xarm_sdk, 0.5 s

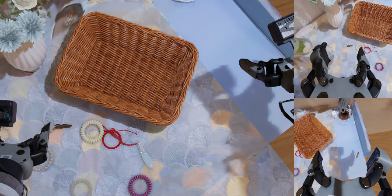R 463 -240 209, 82 12 -55, 14 -99 0, 121. L 460 237 196, 74 -22 -64, -33 -94 -6, 77. Camera 234 76 916, 28 -9 -96, -31 -95 0
right.set_servo_cartesian([463.0, -239.8, 209.2, -179.8, -56.4, 7.9])
right.set_gripper_position(850)
left.set_servo_cartesian([459.5, 236.6, 195.7, -175.0, -50.0, -23.0])
left.set_gripper_position(546)

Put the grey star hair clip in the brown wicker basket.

left.set_servo_cartesian([472.0, 234.3, 155.1, -170.5, -39.0, -44.7])
left.set_gripper_position(297)
